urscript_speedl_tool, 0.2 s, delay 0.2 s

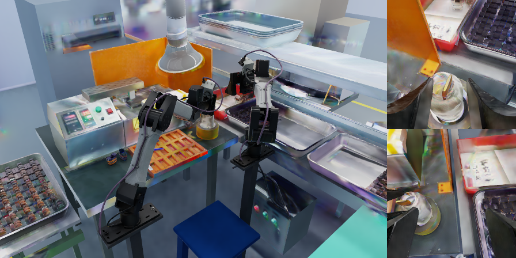R 193 582 1321, -57 26 78, 82 7 57, 86. L 77 662 1299, 43 15 89, 89 9 -45, 43. Camera 828, 0 52 85, 100 0 0

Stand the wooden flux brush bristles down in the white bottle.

speedl(in_tool([0.000, 0.000, 0.000, 0.00, 0.00, 0.00]), a=5) # right
rq_move(0) # right
speedl(in_tool([0.004, -0.004, 0.002, 0.01, -0.01, -0.03]), a=5) # left
rq_move(255) # left
